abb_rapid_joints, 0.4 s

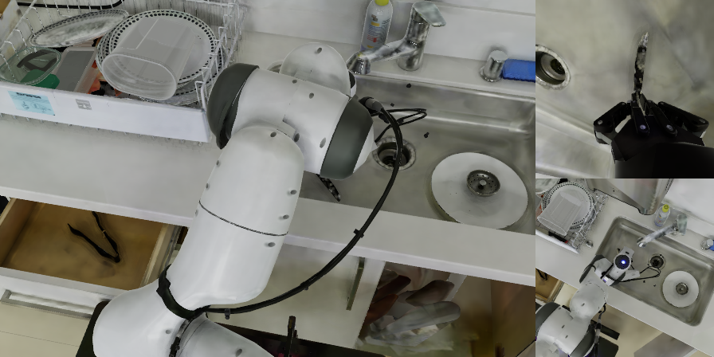R joints -16 49 7 -104 3 159 -58, 650 -92 53, 12 9 -99, -66 75 -1, 15. Camera -194 -134 1155, 57 11 -81, 18 -98 0
MoveAbsJ [-16.1,48.7,7.0,-104.1,3.5,159.5,-57.9], vmax, fine, tool0;
g_MoveTo 15.0;

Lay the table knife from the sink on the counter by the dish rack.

MoveAbsJ [-15.9,47.1,6.7,-104.8,3.5,157.3,-57.5], vmax, fine, tool0;
g_MoveTo 0.0;
